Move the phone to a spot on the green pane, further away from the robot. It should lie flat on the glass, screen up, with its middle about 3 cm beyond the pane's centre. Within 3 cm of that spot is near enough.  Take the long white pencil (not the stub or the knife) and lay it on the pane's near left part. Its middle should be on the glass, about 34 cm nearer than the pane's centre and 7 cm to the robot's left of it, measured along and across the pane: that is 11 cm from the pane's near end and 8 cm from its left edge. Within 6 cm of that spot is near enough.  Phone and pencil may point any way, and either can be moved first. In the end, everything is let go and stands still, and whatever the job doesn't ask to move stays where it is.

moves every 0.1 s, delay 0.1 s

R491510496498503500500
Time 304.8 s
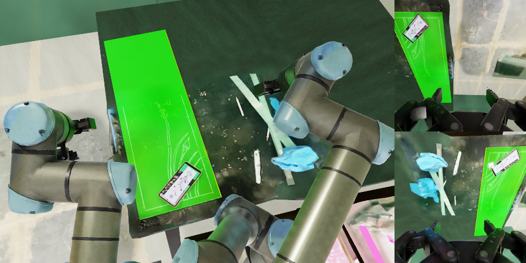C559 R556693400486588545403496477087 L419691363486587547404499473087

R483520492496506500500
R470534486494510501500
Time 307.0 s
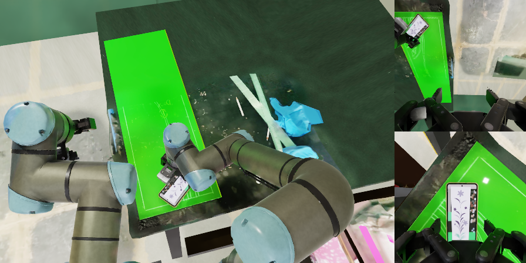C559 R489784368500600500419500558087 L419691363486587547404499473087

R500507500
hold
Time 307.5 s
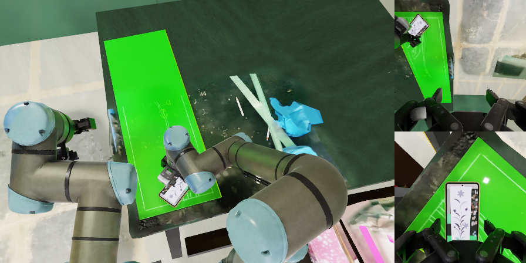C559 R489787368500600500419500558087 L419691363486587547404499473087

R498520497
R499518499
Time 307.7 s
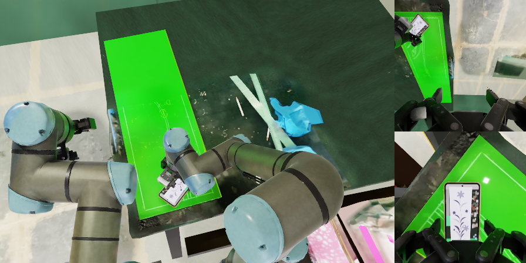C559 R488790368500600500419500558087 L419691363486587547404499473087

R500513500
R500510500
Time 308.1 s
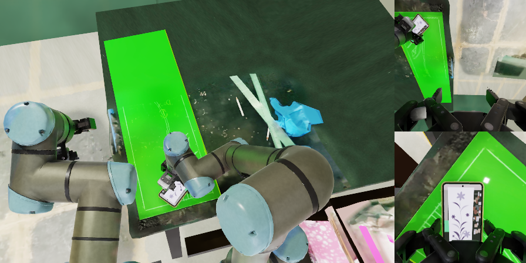C559 R488795368500600500419500558087 L419691363486587547404499473087

hold
hold
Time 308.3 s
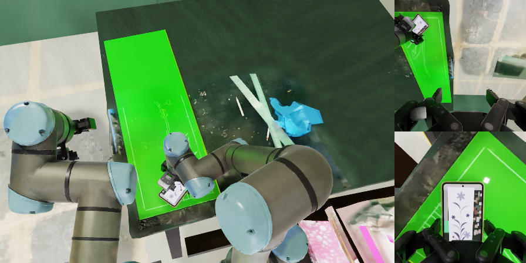C559 R488795368500600500419500558087 L419691363486587547404499473087

R500500500500499500490
R500500500500499500490
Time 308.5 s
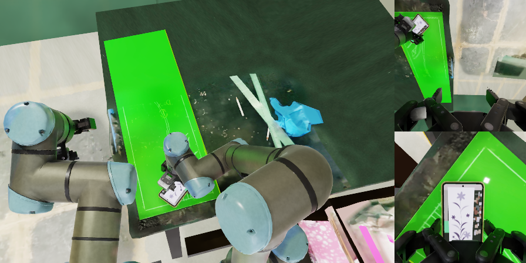C559 R488795368500600500419500558087 L419691363486587547404499473087

R500499500500500500490
hold
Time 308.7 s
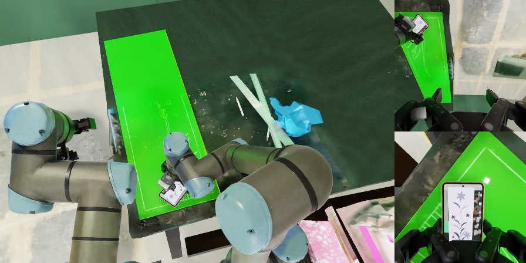C559 R488795368500600500418500558081 L419691363486587547404499473087

R500493500
R500487501
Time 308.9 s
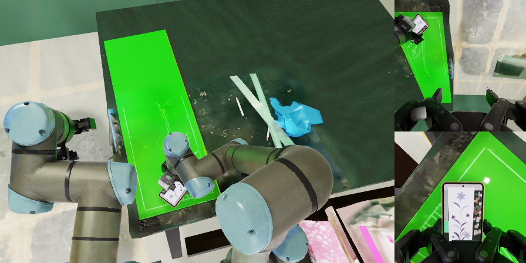C559 R488795368500600500419500559081 L419691363486587547404499473087

R500475501
R500467501
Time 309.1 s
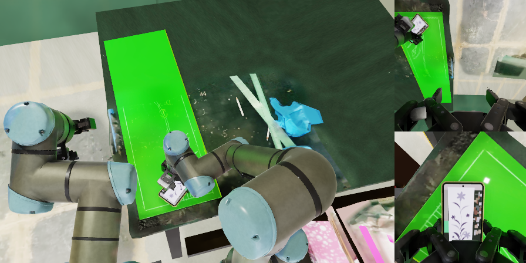C559 R488792367500600500419500558081 L419691363486587547404499473087

R499475501
R499489501
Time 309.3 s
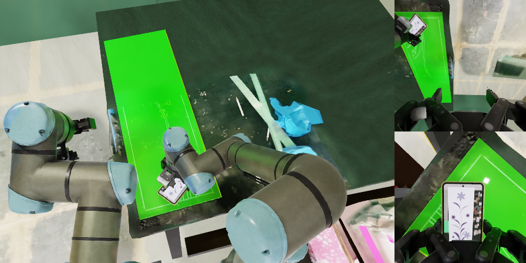C559 R488786368500600500419500558081 L419691363486587547404499473087

hold
hold
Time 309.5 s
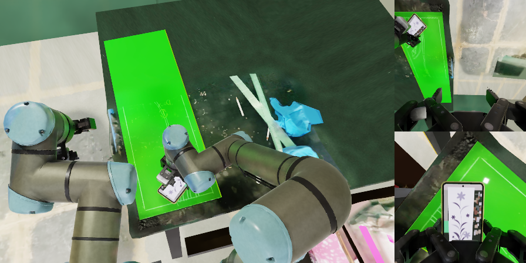C559 R488785368500600500419500558081 L419691363486587547404499473087

hold
R496495513500500500460
R491490525
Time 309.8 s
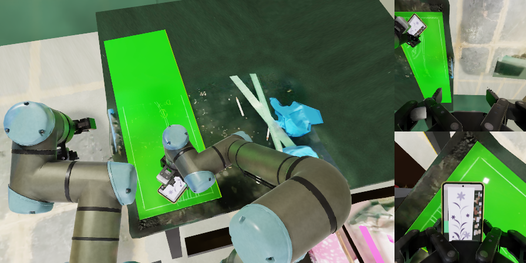C559 R488785368500600500419500558081 L419691363486587547404499473087

R485488544
R482490552
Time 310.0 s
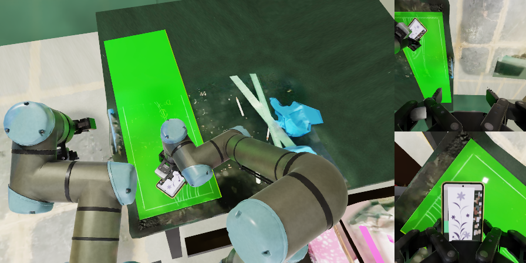C559 R486783374500600500419500558081 L419691363486587547404499473087

R479493562
R478495564
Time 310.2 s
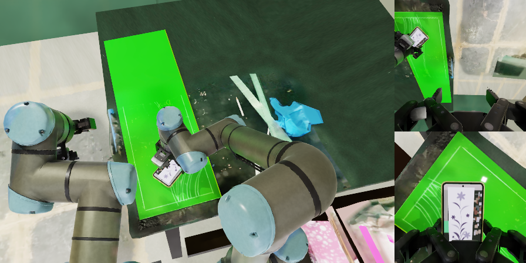C559 R482781384500600500419500558081 L419691363486587547404499473087

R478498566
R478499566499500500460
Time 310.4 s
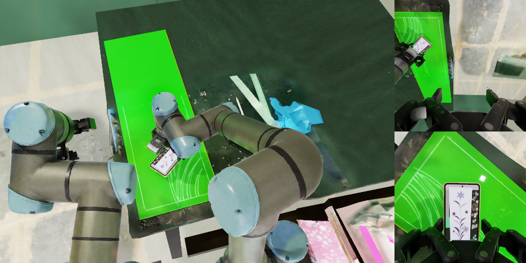C559 R478780396500600500419500558075 L419691363486587547404499473087

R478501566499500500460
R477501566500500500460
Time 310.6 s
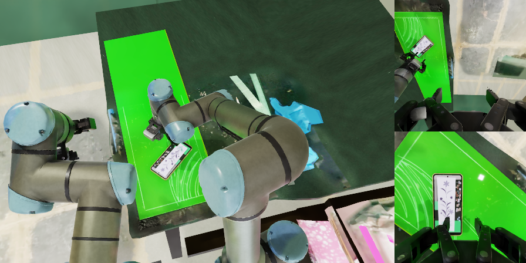C559 R474780408500600500419500558046 L419691363486587547404499473087

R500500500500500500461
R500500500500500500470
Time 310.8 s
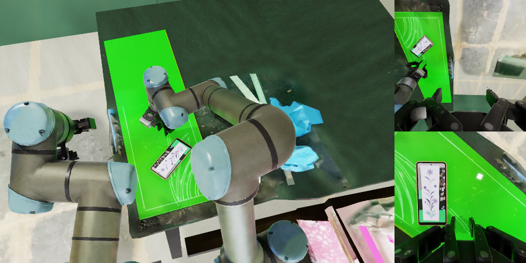C559 R471780418500600500419500558022 L419691363486587547404499473087

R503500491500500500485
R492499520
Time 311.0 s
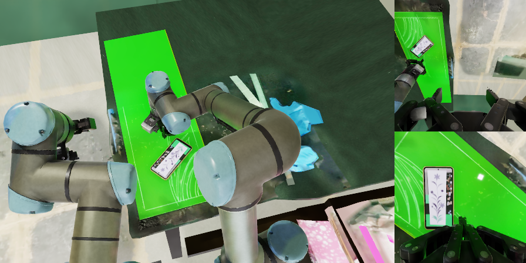C559 R472780415500600500419500558001 L419691363486587547404499473087

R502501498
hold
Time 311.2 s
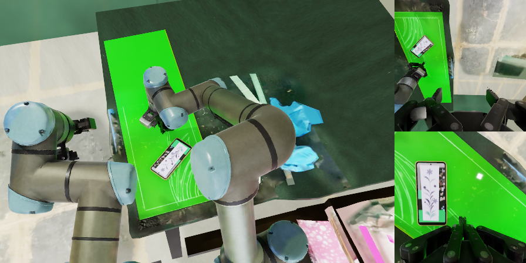C559 R471780417500600500419500558000 L419691363486587547404499473087

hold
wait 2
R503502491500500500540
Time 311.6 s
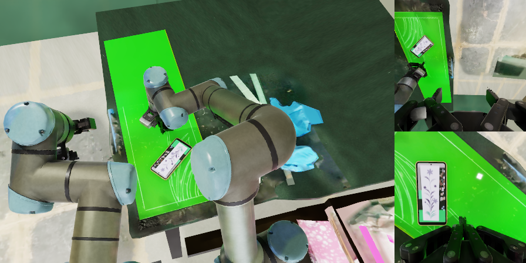C559 R471780417500600500419500558000 L419691363486587547404499473087

R506505481499499500540
R511508467499499500540
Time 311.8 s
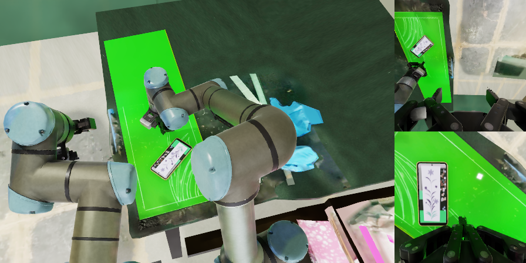C559 R472780416500600500419500558007 L419691363486587547404499473087

R513509460500498500540
R514509457500498500540
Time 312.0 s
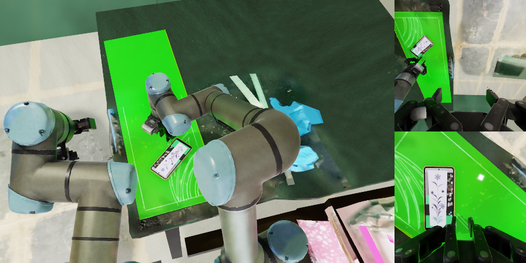C559 R474782409500600499418500558033 L419691363486587547404499473087

R514509459500498500540
R511507468500499500536
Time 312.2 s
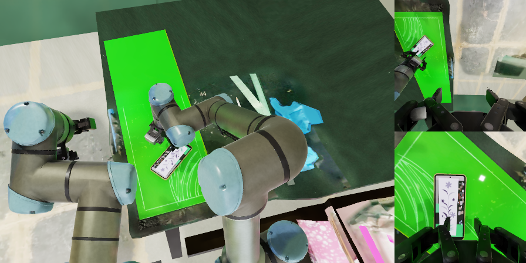C559 R477783402500600500418500557058 L419691363486587547404499473087

R508506474500500500524
R503502488500500500511
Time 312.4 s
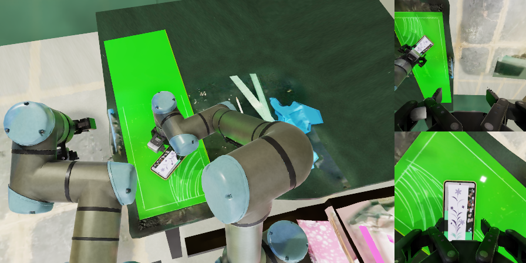C559 R478785396500600499417500556077 L419691363486587547404499473087

R501501495
hold
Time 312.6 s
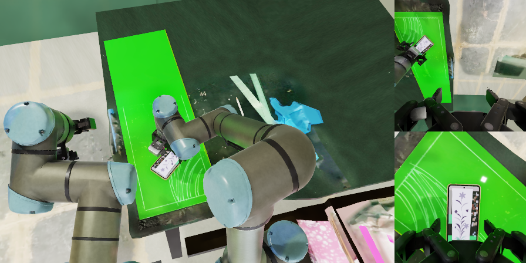C559 R479785393500600499417501556088 L419691363486587547404499473087

hold
R499509501500501500500
R499519502500503500500
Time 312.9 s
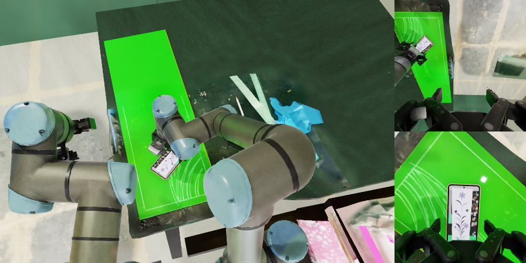C559 R479785394500600499417500556088 L419691363486587547404499473087

R499525501
R500524500
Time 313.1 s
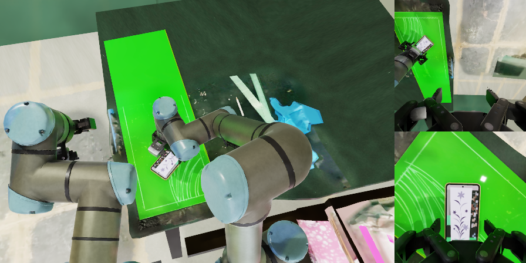C559 R479789394500600500418500558088 L419691363486587547404499473087

R500518499
R500513499
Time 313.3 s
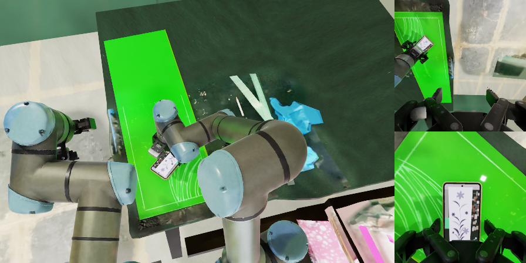C559 R479793394500600500419500558088 L419691363486587547404499473087

R500506499
R501503499
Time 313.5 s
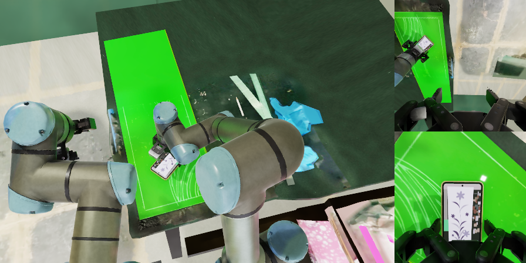C559 R479795394500600500419500558088 L419691363486587547404499473087

R501502499
hold
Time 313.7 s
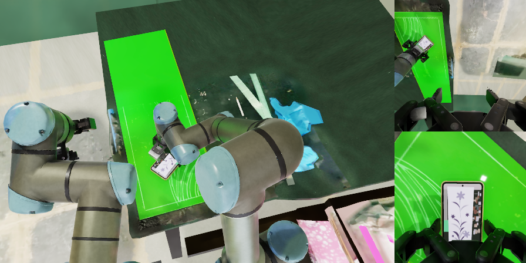C559 R479795394500600500419500558088 L419691363486587547404499473087

hold
R500501499500500500489
R500500500500500500489
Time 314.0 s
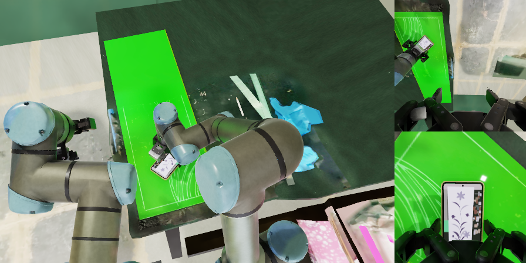C559 R479795394500600500419500558088 L419691363486587547404499473087

R500500500500500500490
R500497499
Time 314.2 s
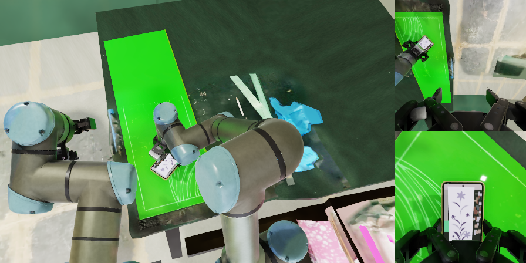C559 R479795394500600500419500558081 L419691363486587547404499473087

R500492500
R500485500
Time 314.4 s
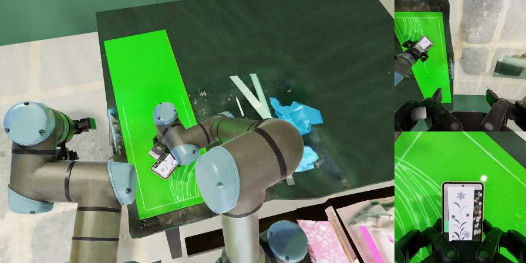C559 R479795394500600499419501558081 L419691363486587547404499473087

R499473501
R499466501
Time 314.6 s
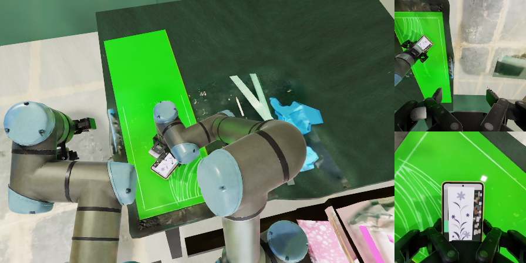C559 R479792393500600499419501558081 L419691363486587547404499473087

R499474501
R499488501
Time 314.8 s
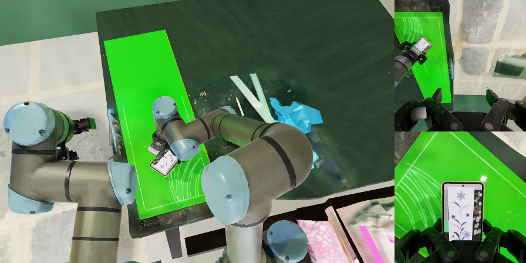C559 R479786394500600499419501558081 L419691363486587547404499473087

hold
hold
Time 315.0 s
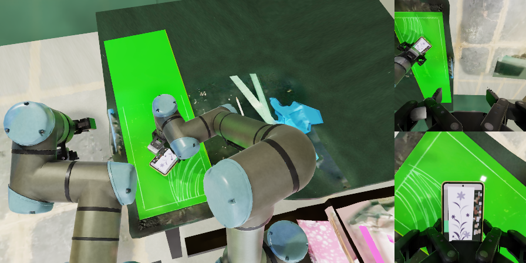C559 R479785394500600499419501558081 L419691363486587547404499473087

hold
R495495512500500500460
R491491524
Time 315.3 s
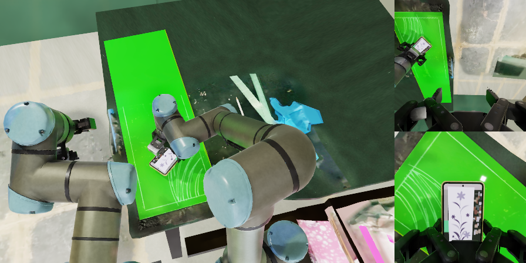C559 R479784394500600499419500558081 L419691363486587547404499473087

R485489543
R484491551
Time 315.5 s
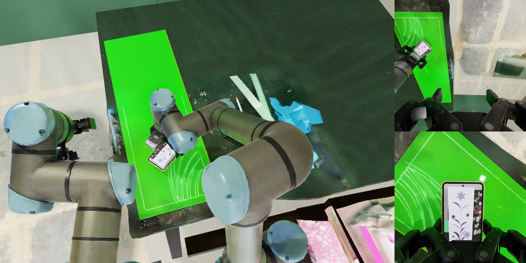C559 R477782399500600499419500558081 L419691363486587547404499473087

R480493561
R479496562
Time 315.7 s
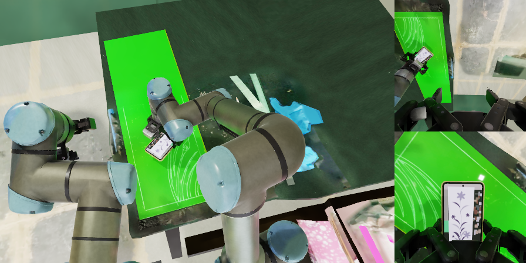C559 R474780409500600500419500558081 L419691363486587547404499473087

R478499565
R478500565
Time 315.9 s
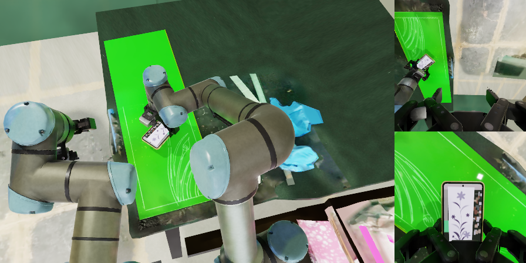C559 R470780421500600500419500558081 L419691363486587547404499473087

R479502565
R478502565
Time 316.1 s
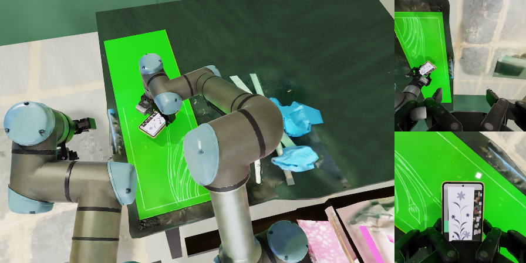C559 R466780433500600500419500558081 L419691363486587547404499473087

R480509560
R481513556
